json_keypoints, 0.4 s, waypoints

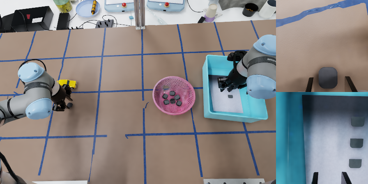R 503 -402 81, 0 0 -100, -10 -99 0, 34. L 477 384 26, 0 1 -100, 97 -23 0, 42. Camera 167 -10 806, 42 4 -91, -2 -100 -5
{"right": {"points": [502.1, -401.5, 201.3, 505.3, -375.2, 81.3, 499.8, -428.5, 81.4]}, "left": {"points": [476.7, 383.3, 146.3, 507.1, 377.2, 26.3, 446.4, 391.3, 26.3]}}

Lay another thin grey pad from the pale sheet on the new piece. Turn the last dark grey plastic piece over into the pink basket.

{"right": {"points": [493.6, -455.0, 148.8, 495.3, -428.4, 28.8, 490.6, -482.1, 28.9]}, "left": {"points": [477.2, 383.2, 146.9, 507.6, 376.9, 26.9, 447.5, 391.0, 26.8]}}
